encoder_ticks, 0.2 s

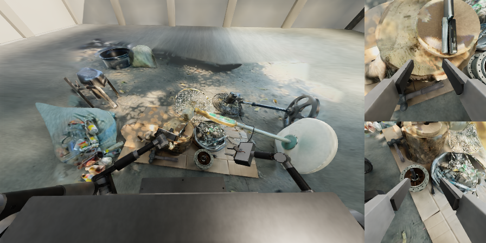R joints 85 -53 -93 -98 73 61 -57, 443 -338 347, 41 57 -71, 81 -58 0, 45. L joints -103 -90 147 -89 8 70 -33, 608 83 314, 48 -20 -85, -43 -90 -3, 44. Torso joints 148. Base. Camera 148 0 1085, 62 0 -79, -1 -100 -1
3016,1444,988,933,2873,2740,1403,45,878,1021,3720,1037,2136,2848,1668,44,148,0,0,2048

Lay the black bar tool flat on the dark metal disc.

3016,1444,988,933,2873,2740,1403,45,948,1067,3685,962,2168,2843,1678,44,148,0,0,2048
